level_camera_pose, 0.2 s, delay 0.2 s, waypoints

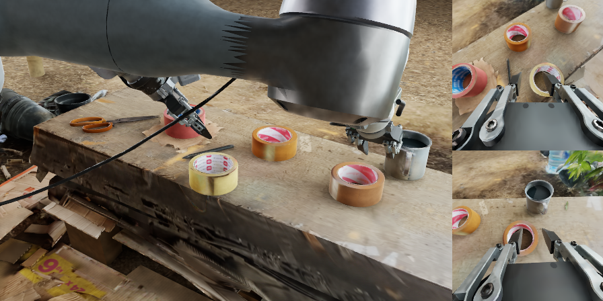R 288 460 824, 34 76 55, 85 0 -53, 43. L -44 459 923, 61 76 20, 30 0 -95, 44. Camera 561, 0 48 88, 100 0 0
R572615456534576555585500447043 L489615481561576520530500405044

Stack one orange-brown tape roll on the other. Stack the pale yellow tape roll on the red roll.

R574615454535576555585500447044 L489615481561576520531500405044
